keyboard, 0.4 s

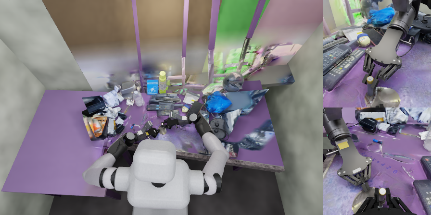R 6 1297 593, -88 47 5, 5 0 100, 13. L -25 1330 557, 75 48 45, 51 0 -86, 0. Camera 1342, 0 87 50, 100 0 0

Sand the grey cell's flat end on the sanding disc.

R> f6 s1 x13 L> f4 w1
